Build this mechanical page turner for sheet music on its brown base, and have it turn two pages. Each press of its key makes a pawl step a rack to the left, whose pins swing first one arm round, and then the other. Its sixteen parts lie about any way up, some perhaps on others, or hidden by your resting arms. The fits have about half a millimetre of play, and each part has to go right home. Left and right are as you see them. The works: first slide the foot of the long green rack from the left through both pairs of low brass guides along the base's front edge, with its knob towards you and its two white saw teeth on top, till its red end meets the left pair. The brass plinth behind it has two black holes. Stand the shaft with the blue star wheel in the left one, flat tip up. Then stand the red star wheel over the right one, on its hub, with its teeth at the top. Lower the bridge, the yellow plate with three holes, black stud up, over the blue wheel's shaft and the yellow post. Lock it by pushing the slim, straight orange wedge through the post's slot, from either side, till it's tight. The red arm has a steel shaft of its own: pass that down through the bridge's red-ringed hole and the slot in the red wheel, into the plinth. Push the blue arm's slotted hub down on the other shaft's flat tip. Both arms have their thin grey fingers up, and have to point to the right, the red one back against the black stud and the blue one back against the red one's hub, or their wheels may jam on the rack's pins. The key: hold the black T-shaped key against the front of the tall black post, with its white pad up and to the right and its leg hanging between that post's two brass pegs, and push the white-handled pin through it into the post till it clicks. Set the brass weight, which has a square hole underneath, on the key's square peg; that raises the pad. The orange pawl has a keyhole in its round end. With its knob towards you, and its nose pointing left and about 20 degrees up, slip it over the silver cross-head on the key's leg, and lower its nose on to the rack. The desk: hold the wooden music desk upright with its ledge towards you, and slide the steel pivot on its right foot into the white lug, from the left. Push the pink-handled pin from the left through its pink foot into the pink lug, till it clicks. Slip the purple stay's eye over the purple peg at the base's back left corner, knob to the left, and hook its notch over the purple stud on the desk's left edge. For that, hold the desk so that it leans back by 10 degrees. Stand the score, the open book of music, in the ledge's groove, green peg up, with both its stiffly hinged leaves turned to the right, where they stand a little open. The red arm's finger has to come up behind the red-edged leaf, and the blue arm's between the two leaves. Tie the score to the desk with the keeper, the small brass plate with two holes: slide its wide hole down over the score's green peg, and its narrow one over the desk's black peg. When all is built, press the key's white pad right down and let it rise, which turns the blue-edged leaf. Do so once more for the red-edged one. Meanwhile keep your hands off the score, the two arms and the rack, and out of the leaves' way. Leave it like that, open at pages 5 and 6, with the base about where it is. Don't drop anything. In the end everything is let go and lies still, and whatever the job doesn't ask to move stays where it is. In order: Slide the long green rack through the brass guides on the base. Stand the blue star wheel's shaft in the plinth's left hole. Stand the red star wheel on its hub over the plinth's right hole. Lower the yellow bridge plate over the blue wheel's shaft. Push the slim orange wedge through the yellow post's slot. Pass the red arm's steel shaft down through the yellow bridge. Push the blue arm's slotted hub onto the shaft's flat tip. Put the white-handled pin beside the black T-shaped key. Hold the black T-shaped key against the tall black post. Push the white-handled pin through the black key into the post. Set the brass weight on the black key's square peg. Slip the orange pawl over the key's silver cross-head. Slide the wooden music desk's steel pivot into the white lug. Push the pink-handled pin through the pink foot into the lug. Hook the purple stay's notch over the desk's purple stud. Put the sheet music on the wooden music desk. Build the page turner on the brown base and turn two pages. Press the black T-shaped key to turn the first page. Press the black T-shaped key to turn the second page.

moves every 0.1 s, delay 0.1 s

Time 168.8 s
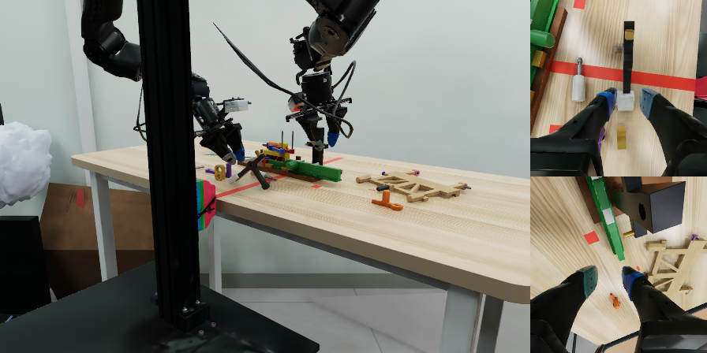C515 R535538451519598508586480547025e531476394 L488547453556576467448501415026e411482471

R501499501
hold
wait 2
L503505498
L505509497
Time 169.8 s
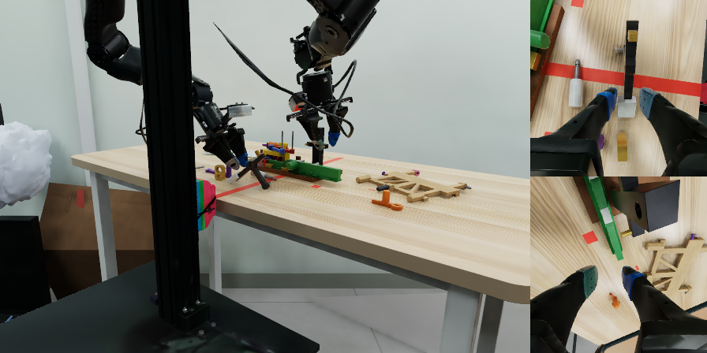C515 R535538451519598508586479547025e531476394 L490550453556576467449500414026e414484469

L505506497
L505506498
L505506499
L504503499501499500475
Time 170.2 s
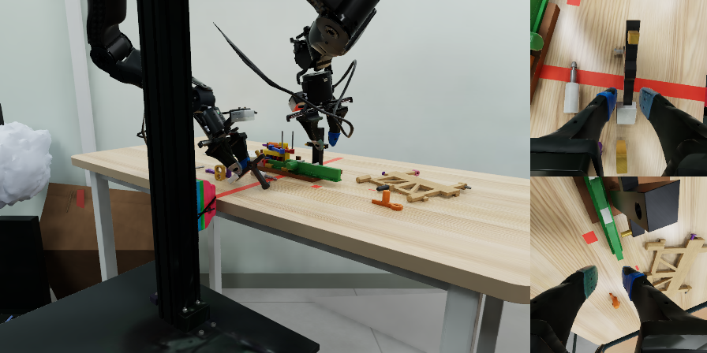C515 R535538451519598508586479547025e531476394 L491552451555576466449499414026e415485469

L502501500501499500475
L500500500500500499488
L500501500500500500491
L500500500500500500491
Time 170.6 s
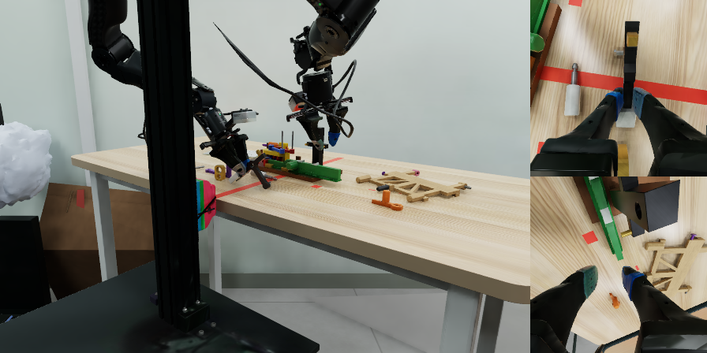C515 R535538451519598508586479547025e531476394 L492553452556576467449500414010e416486468

L500500500500501500491
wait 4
R498494503504495497500 L500497501506505498491
R495488505509490493500 L499495502511511496491
R492485505511487491500 L498492503513513495491
R489485504510487491500 L499489504513513495491
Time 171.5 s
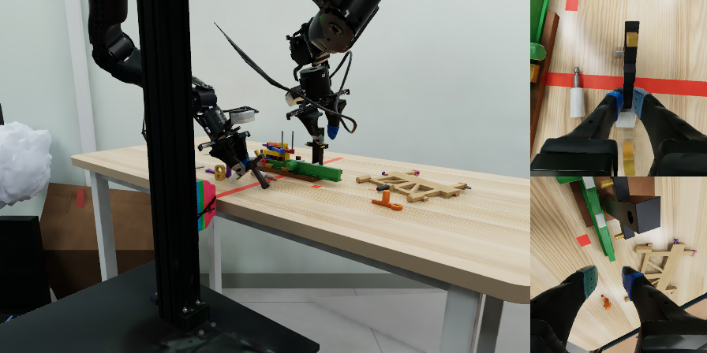C515 R535534453525595519580469551025e532475391 L491552452555578469441510420010e416485470

R489483504510487491500 L500486504513514495491
R489482504510486491500 L499485505513514494491
R489481503510486491500 L497483507513514494491
R489480503510487491500e497502483 L496482508513514495491
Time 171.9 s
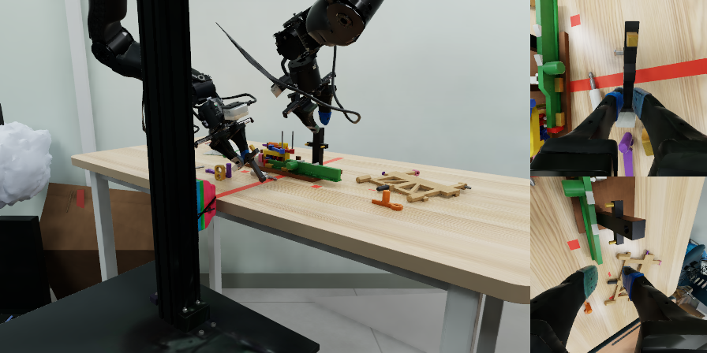C515 R532527455533586538564450559025e534474385 L491548455555580475428529436010e414481473

R488478503510487491500e496503483 L496480509513514495491e490490505
R487477503509487492500 L495479510513514495491e488489504
R489474504510486492500 L493477513512513494491
R489474504510486491500 L491477513512513495491
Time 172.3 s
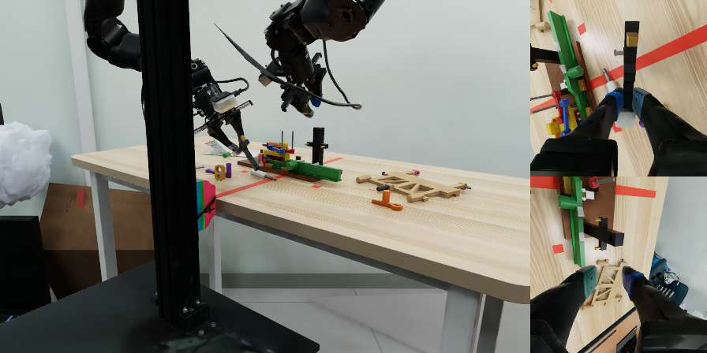C515 R528517457535574557545433560025e533473379 L489541459555581479420544459010e411477476

R488474503509486491500 L491475518514513495491
R486474504509485492500e499496486 L489474516513514495491
R488473504509485492500e499495485 L488473518513514495491
R488473503508486493500 L488473518513514495491
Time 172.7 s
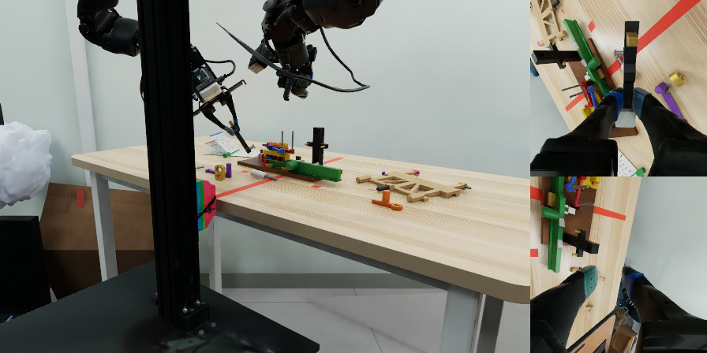C515 R523506460530561574523421556025e534469374 L485531467558580483418555484010e405468479

R489473504508485493500 L489472518513514495491
R489473505508484493500 L489472518513513495491e483481497
R491473506508484492500 L492472517514513495491e484484495
R490474507507484493500 L493472515513513495491
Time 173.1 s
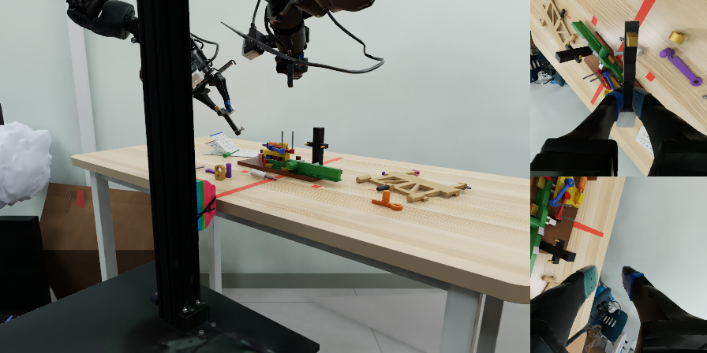C515 R518494462515548587501412548025e536464369 L480519476559580488422561516010e398459479

R490476507506484494500 L497472511513514495491
R491477507506483494500 L501470512514513494491
R493479508505483494500 L505471507513514494491
R495481509504483494500 L508472504514514495491
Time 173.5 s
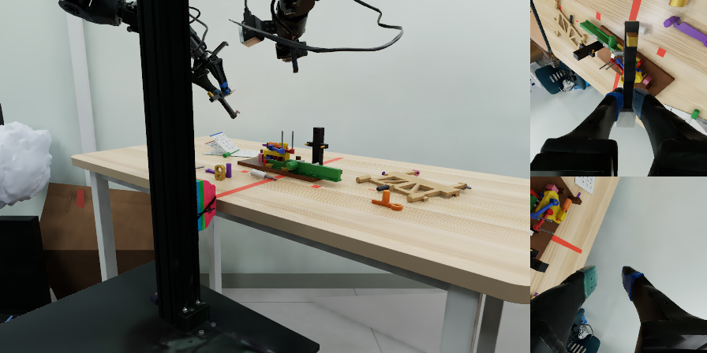C515 R513487464497541591486410540025e537459368 L479510479562578490430560538010e395454478

R496483509503483494500 L513472500514513494491
R496484509503484494500 L515472497514514494491
R497486509502484494500e503502509 L518474494514514494491
R496488510501483494500 L521474492513514494491
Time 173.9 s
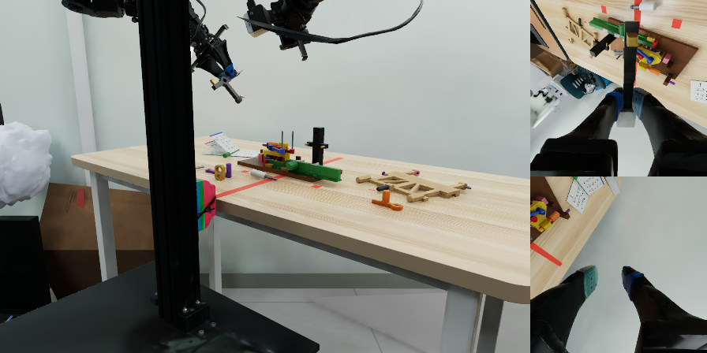C515 R510480467476539589470410531025e538457369 L484500480565576493443554562010e396452479

R495490511500483495500 L519475491513515495491
R496491511499483495500 L518475494514515494491
R496492510497483495500 L513476497514514494491
R496494510497483494500 L509477499513513494491
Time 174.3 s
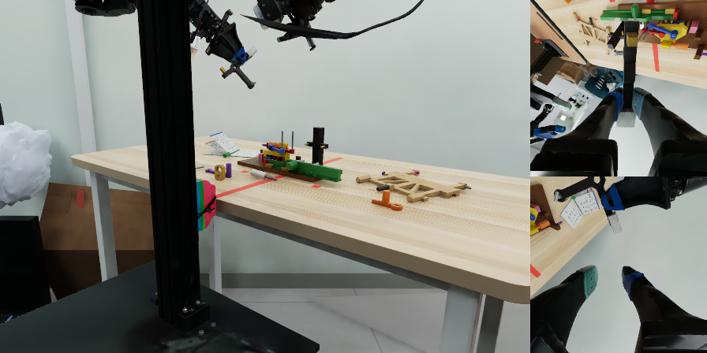C515 R507476471454542578455413521025e540457377 L491490478569572493464543583010e400453482

R496495510496483494500 L505486500508508497491
R496496509495484494500 L502494500502503499491
R496496509495484494500 L500498499
R496498509494484494500 L500498499
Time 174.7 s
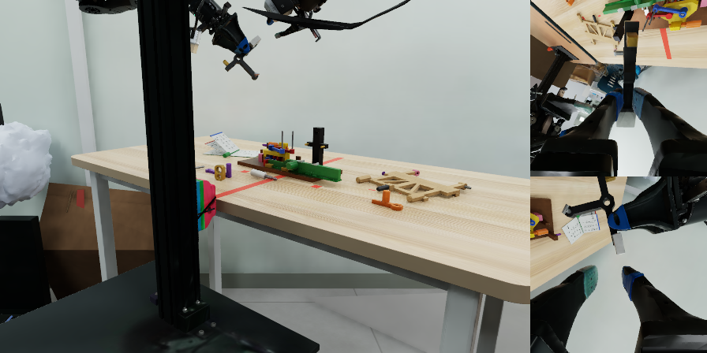C515 R504474474440552561444418514025e542454389 L493486478571570493471538588010e401452483

R497499509493485493500
R497499509492485493500
R497499508491485492500
R497499508491486492500e491490537
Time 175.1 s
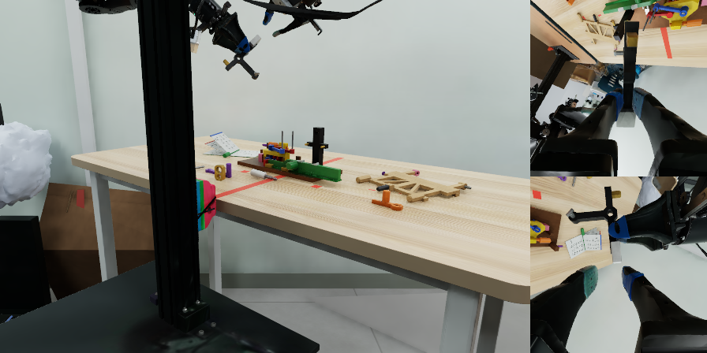C515 R503474476434562542435425509025e542451400 L493486478571570493471538588010e401452483

R496500508495492495500e492497525
R495500509
R495502506499499500500
R494503506
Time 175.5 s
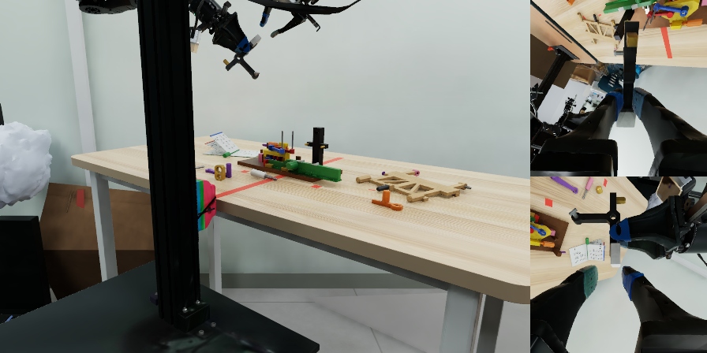C515 R501475479434568531430429508025e539449409 L493486478571570493471538588010e401452483

R494503505
R496503504499499499500
R498502502
hold
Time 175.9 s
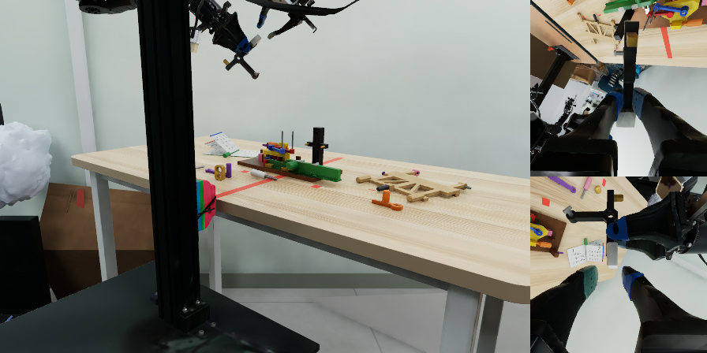C515 R499476480434569530430429507025e538449411 L493486478571570493471538588010e401452483

hold
hold
R495505503500499501500
R492509506
R491511506
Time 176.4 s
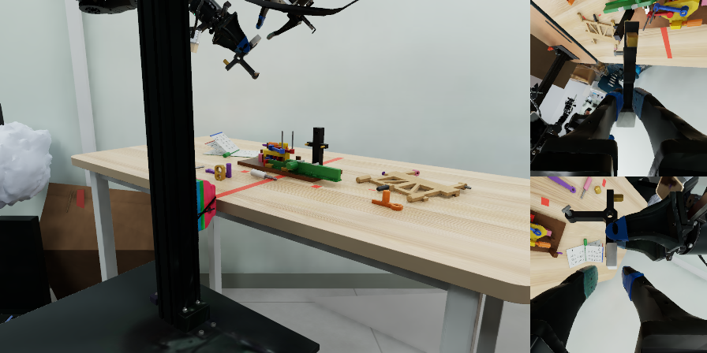C515 R498476481433569530430429506025e538449412 L493486478571570493471538588010e401452483

R494508503
R495506502
R495506502
R493507502
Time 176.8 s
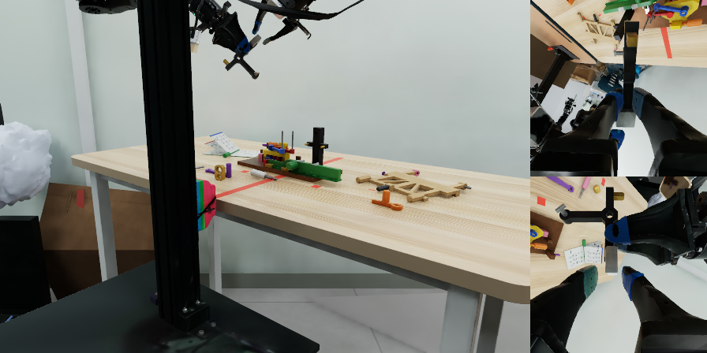C515 R496479482433568530430429506025e537450413 L493486478571570493471538588010e401452483

R493507502
R493506501
R494506501e496509503
R496504501499500501475e497508502
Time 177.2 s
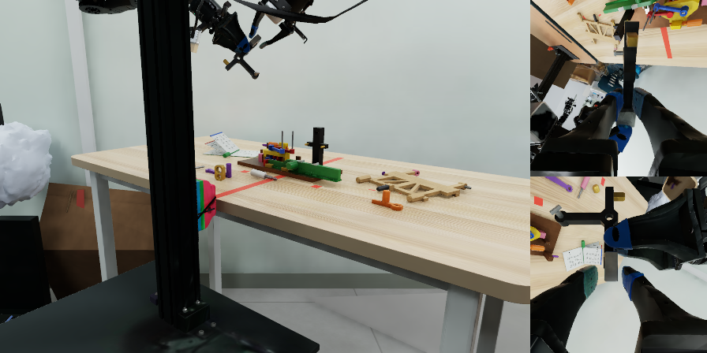C515 R495481483434569530429429506025e536452414 L493486478571570493471538588010e401452483

R496501500500500502475
R500501500500500500486
R500501500500500500486
R500501500500501500486
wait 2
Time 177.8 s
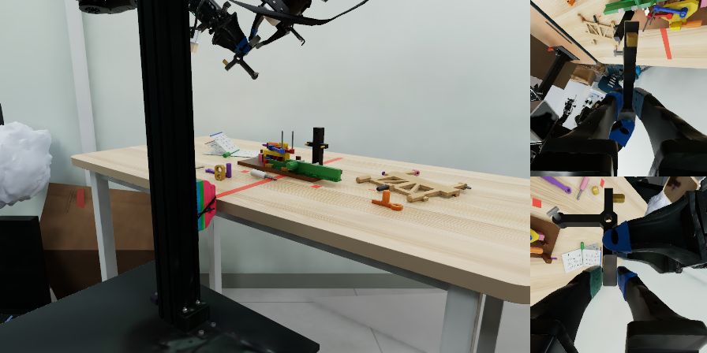C515 R493481483433568529430429506015e536453414 L492486478570571493471538588010e401452483

hold
hold
L501500501501500499514
L501500500501500499507
hold
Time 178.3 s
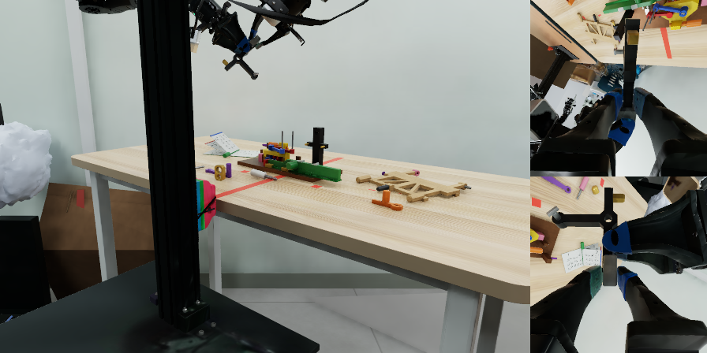C515 R493482483433568530430429506015e536454414 L493486478571570493471538588018e401452483

hold
hold
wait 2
L494495501
L490490501
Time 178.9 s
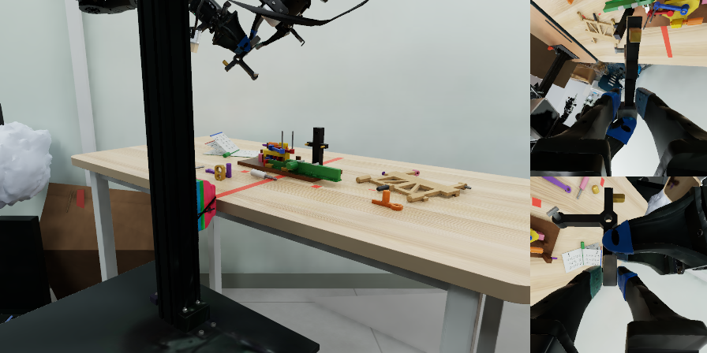C515 R493482483433568530430429506015e536454414 L492486478571570493472538588017e400452482

L485486501
L482482500
R506496499500502500490 L488488501
R512492497500504500490 L496496501
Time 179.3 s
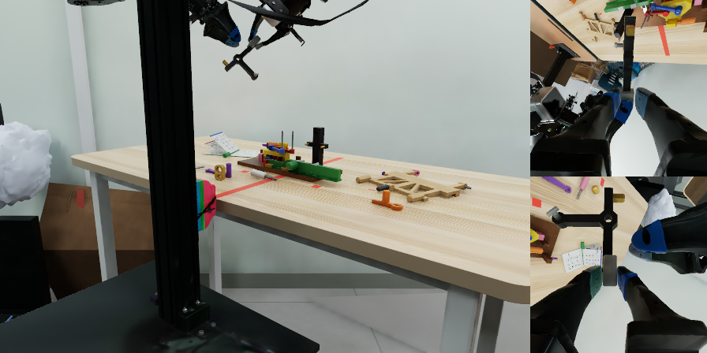C515 R493482483433568530430429507015e536454414 L487480479571570494471538588017e395448479

R517491497500506500490 L500500498493498496515
R517490498500506500490 L500501498487495492515
R517491497500506500490 L499506500484492492509
R517490497501506500490 L499507500484491492500
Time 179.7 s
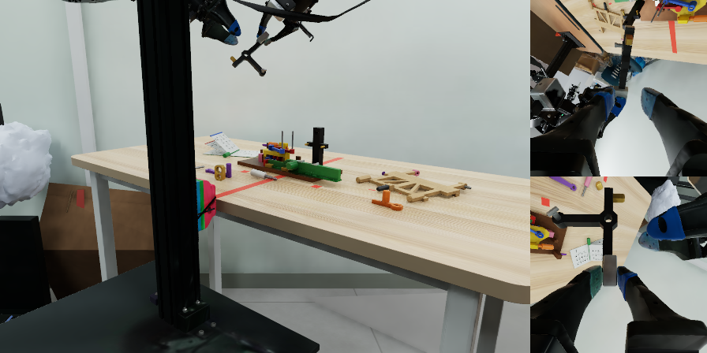C515 R500479481436569534431429513015e538452410 L488479478579560489472552581031e392447477

R517490497501505500490 L499510499484491493500
R517491497501505500490 L499511499484490493500
R518491498500505501490 L500513499484489494500
R518491497500505501490 L500514499484489495500
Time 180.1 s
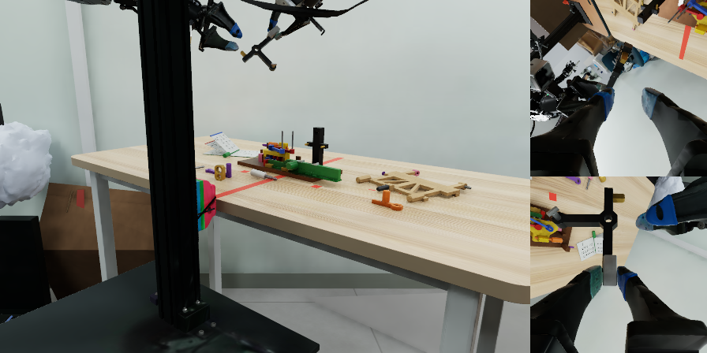C515 R506477480438569538431429517015e540451407 L488481477587548489470569566032e390446475

R518491498501505500490 L501515498484489496500
R519491498501505500490 L501516498484488496500
R520490498501506500490 L502518497484488497500
R523489497501507500490 L502519495484488498500
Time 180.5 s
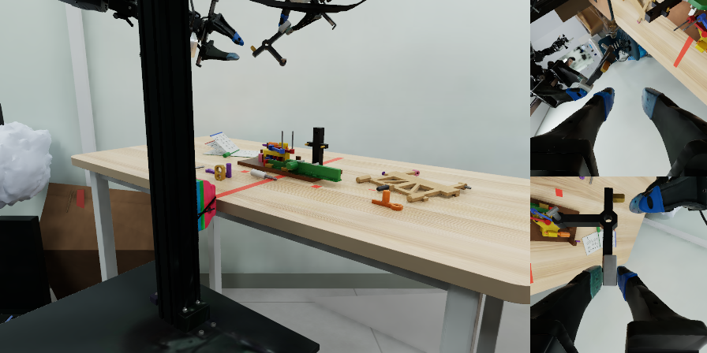C515 R513473479441569542433429521015e541449403 L489487477592539496466584542032e390448475

R523489497500507500490 L503520495485487499500
R522489497500507500490 L503521495485487500500
R513493499501504501490 L503523494484488501500
R506496500 L503524495484487501500e505524498
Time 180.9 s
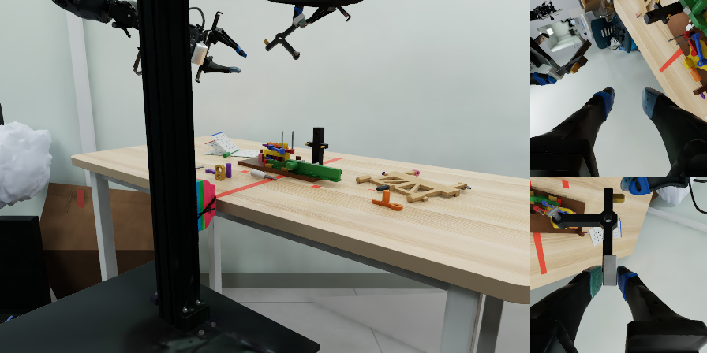C515 R520470477444569546434429526015e542448401 L491493477593537505463591520032e392452476

R501498500e501494498 L503526495485487502500e505527496
Re501494498 L503527497485486503500
R503500500 L503529496485486505500
L503529496486487506500
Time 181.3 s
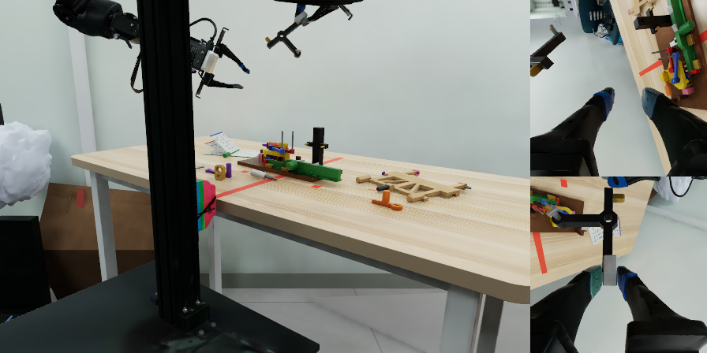C515 R520470477444568547435428527015e542446400 L492504475589542516459591490032e396463475

L503530496486488507500
L503531496486487507500
L503531495486487508500
L503532495486488509500e513525489
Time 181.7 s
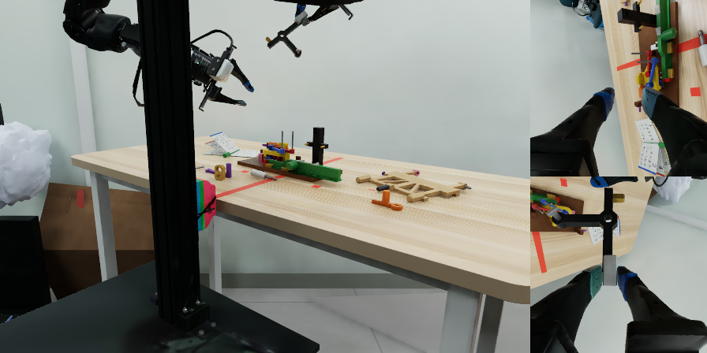C515 R521470477444568547435428526015e542446400 L494513475582552523456584468032e400471474

L503531496487489510500e514524488
L503531497487488510500
L503530497487489511500
L503531497487490512500
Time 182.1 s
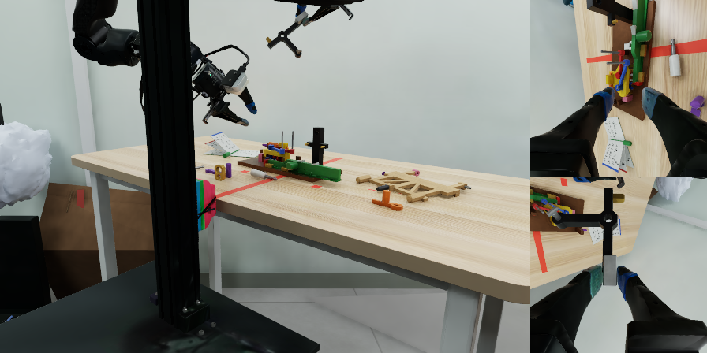C515 R521470477444568547435429526015e542446400 L495526472570567524452569446032e407480470

L503528498488491512500
L503526499489491512500
L504524500489491512500
L504522500489492513500
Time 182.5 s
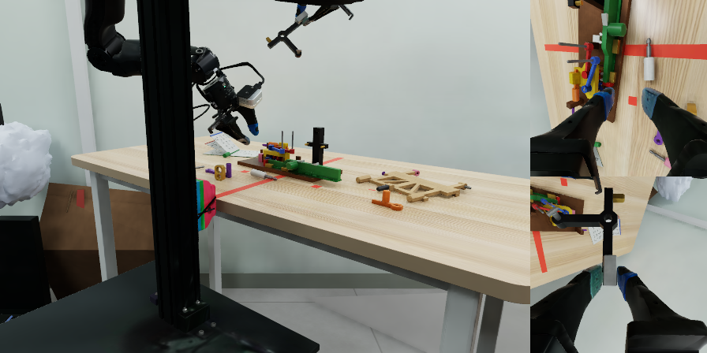C515 R521470477444568547435429526015e542446400 L495538471553583519449549429032e415486468

L503513502493496508500
L502511502494496507500
L501513500492496510500
L503510499493497508500
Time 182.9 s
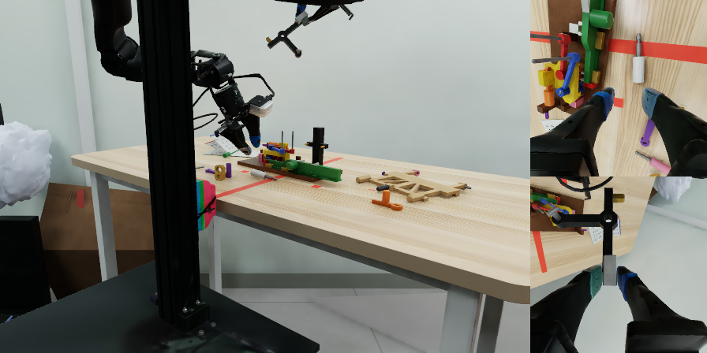C515 R521470477444568547435428526015e542446400 L495545470537592511449530420032e423488467

L503508502494497508500
L501509501493497509500
L503507501493497508500
L501505501495497506500e513494509
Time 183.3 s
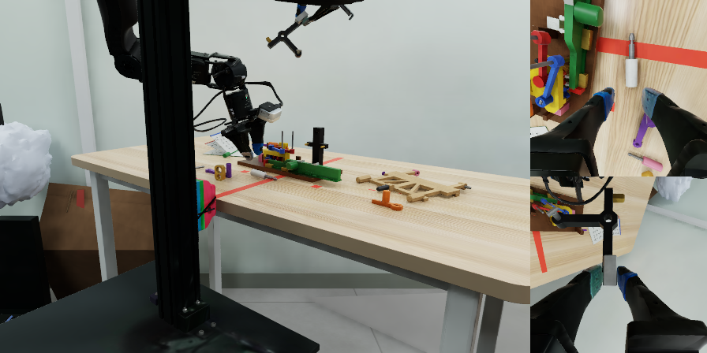C515 R521470477444568547435429526015e542446400 L496548470526597503449517416032e430488467

L501505500494497508500e517492510
L500507501492498511500
L501506502493499509500
L501503501497499504500
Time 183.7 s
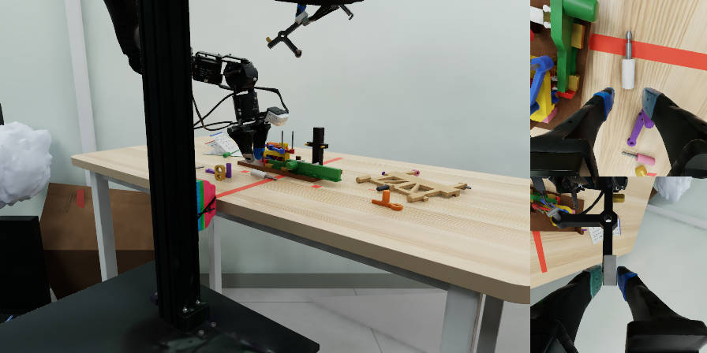C515 R521470477444568547435428526015e542446400 L496550470514599494450502413032e435487469

hold
hold
hold
L502506498500499501500
L502510497
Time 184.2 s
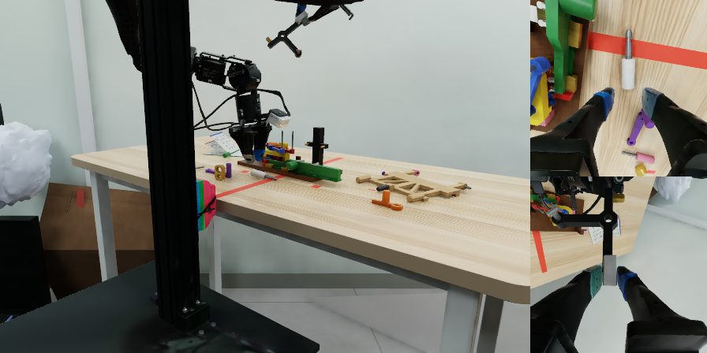C515 R521470477444568547435428526015e542446400 L496551470513599494451501413032e437487469

L502511498501498501500
L500508499
L500507498e505496505
L501508499e505495505
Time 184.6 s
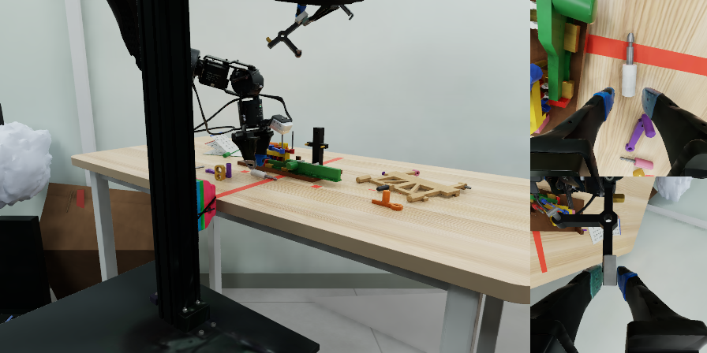C515 R521470477444568547435428526015e542446400 L497555468512599495453501412032e439487468

L500508502
L500507502
L502506499
L501504500500501500469
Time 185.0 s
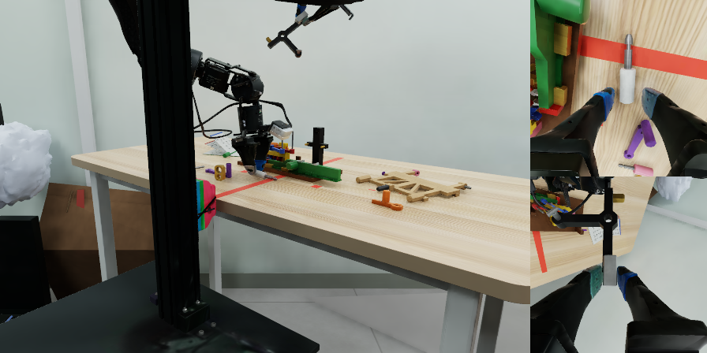C515 R521470477444568547435428526015e542446400 L497557469512599495453501412032e441486468

L500502500500501500469
L501500501500500500483
L501500501500500500486
L501500501500500500486
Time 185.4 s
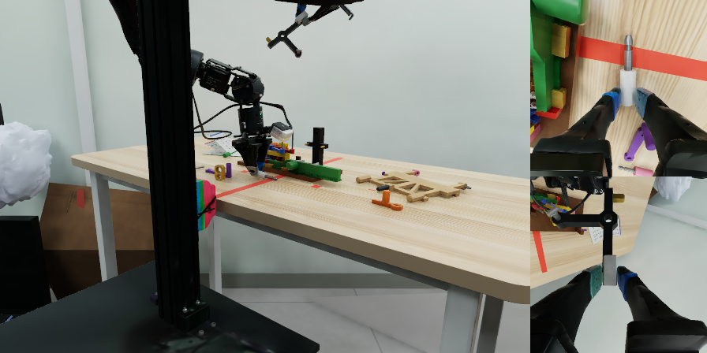C515 R521470477444568547435428526015e542446400 L496558469511599495453501412016e441486468

L500500500500500500486
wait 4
R508509492503505501490 L501494499
R517517483506510503490 L501487498
R515519483503509503490 L502487499
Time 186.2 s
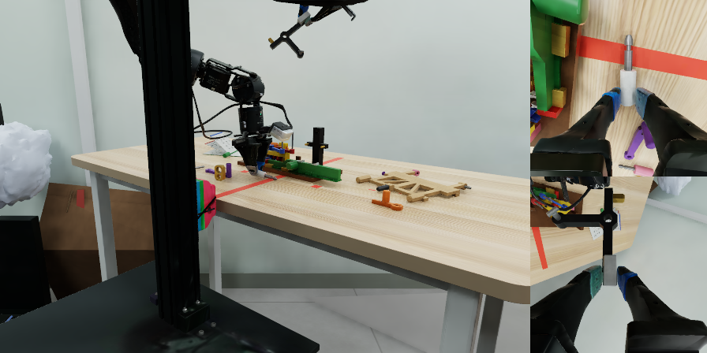C515 R525472475447565555438426528015e543448395 L496556468510599495452500412016e441486468

R514512483503506502490 L504487499499495498490
R517507480505506502490 L504486498497491498490
R522509479504507502490 L503487497496491498490
R521509479503506503490 L502489496496490498490
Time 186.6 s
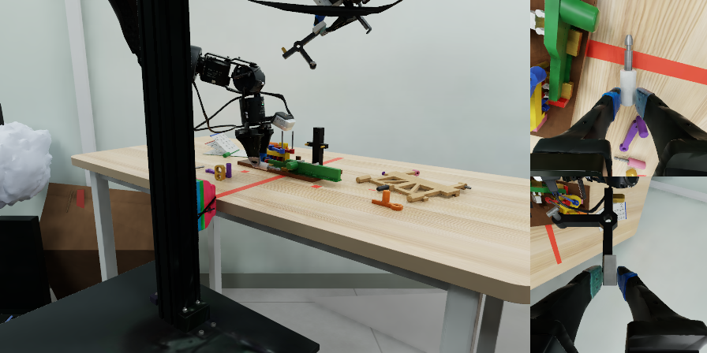C515 R533477467452561563443424530015e543451382 L498551468513599493460499408016e439486469

R522506479504506503490 L501490494495488498490
R526508477503507502490 L502490493494488498490
R526508477503507502490 L502489493494488498490e495499502
R526508476504507502490 L502489494494488498490e494499503
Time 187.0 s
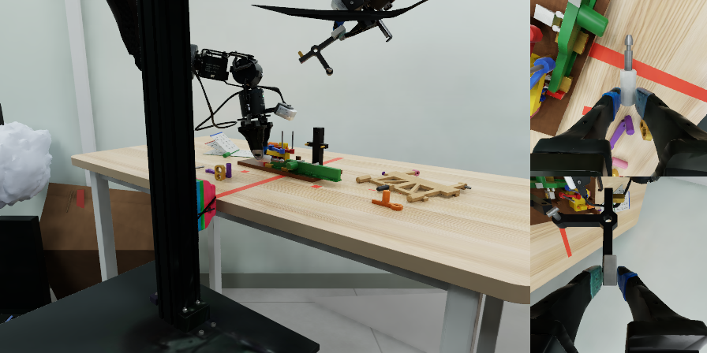C515 R541479459454556569448420530015e541451374 L499547465518598489474494404016e438486469

R527509476504507502490 L501488495495488499490
R527512476504508503490 L502488494495488498490
R526514476504509503490 L502488493495488498490
R526516475503509503490 L500489492495488498490
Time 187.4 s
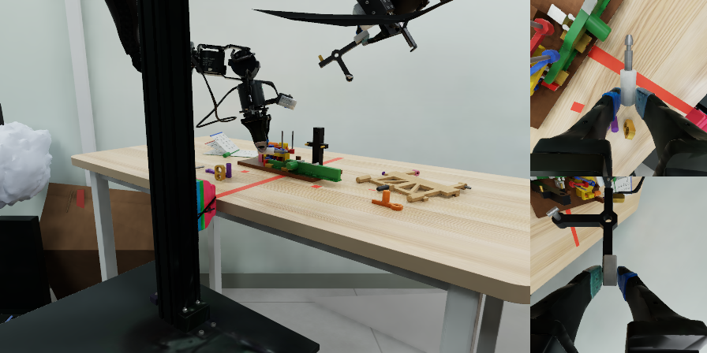C515 R553483449461548578454416529015e539451366 L501542463523596486493487401016e435487469

R519523479505510503490 L501488492494487498490
R514531482506512504490 L500488492493487498490
R508532484504510505490 L501489493494488498490e493499503
R499533492503509504490 L501491493495489498490e494498503
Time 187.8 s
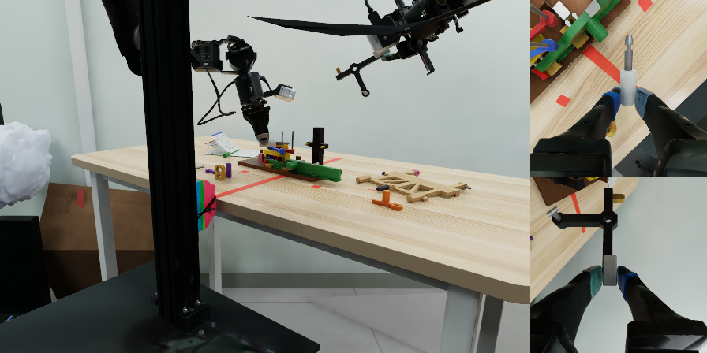C515 R559492442471539587462411527015e536452362 L502537460529594482511478403016e433488468

R491534500504510503490 L502492494496489498490
R483537502504508504490 L504490493495488497490
R479535506504506505490e495519500 L505492491494488498490
R476533511504506504490e494523502 L507493491494488498490
